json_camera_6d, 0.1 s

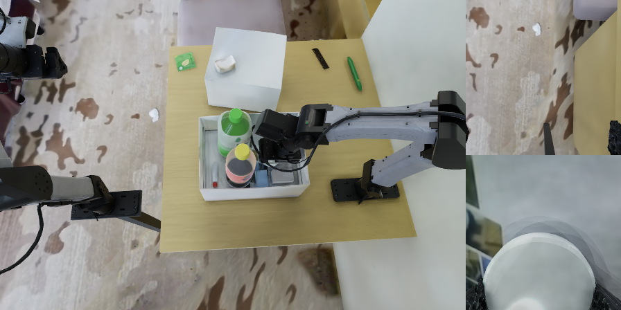R 112 7 811, -23 29 93, 97 0 24, 63. L -455 -206 659, -2 -13 99, 100 -7 1, 94. Camera 841, -1 -35 -94
{"right": {"position": [0.112, 0.007, 0.811], "rotation": [-0.074, -0.956, 0.284, 0.970, -0.003, 0.242], "gripper": 0.063}, "left": {"position": [-0.455, -0.206, 0.659], "rotation": [-0.070, -0.989, -0.132, 0.997, -0.071, 0.010], "gripper": 0.094}}

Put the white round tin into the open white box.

{"right": {"position": [0.113, 0.008, 0.811], "rotation": [-0.076, -0.954, 0.289, 0.971, -0.005, 0.237], "gripper": 0.050}, "left": {"position": [-0.455, -0.206, 0.659], "rotation": [-0.070, -0.989, -0.132, 0.997, -0.071, 0.010], "gripper": 0.094}}
